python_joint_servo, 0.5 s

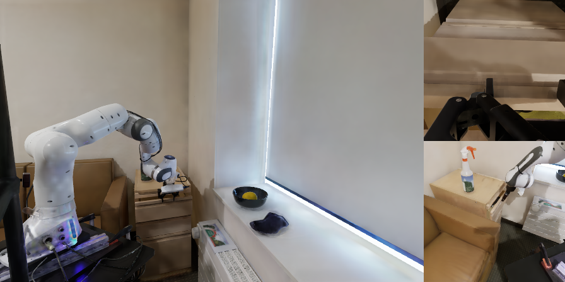R joints -11 66 16 -90 1 166 -55, 707 65 -69, 21 23 -95, -72 69 0, 73. Camera -382 -806 542, 89 44 -14, 45 -89 2
arm.servo_j([-0.195, 1.148, 0.275, -1.565, 0.012, 2.893, -0.960])
arm.gripper.move(0.073)

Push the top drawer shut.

arm.servo_j([-0.135, 1.241, 0.263, -1.398, 0.018, 2.844, -0.913])
